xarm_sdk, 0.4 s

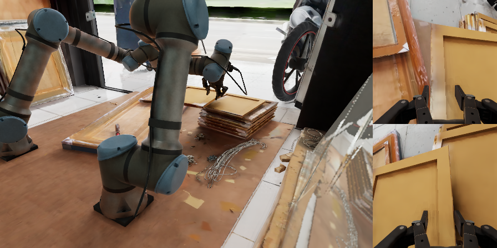R 694 -314 186, 41 31 -86, 2 -94 -33, 50. L 685 -88 182, 42 -31 -86, -1 -94 33, 50. Camera -442 -845 575, 78 47 -41, 52 -85 0
right.set_servo_cartesian([694.3, -314.4, 185.9, -158.8, -23.2, -7.5])
right.set_gripper_position(489)
left.set_servo_cartesian([685.4, -88.5, 182.2, 158.9, -23.2, 8.1])
left.set_gripper_position(484)

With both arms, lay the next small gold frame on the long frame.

right.set_servo_cartesian([686.8, -289.2, 188.1, -158.1, -23.4, -6.2])
right.set_gripper_position(487)
left.set_servo_cartesian([673.9, -73.5, 187.4, 158.1, -23.6, 9.2])
left.set_gripper_position(481)
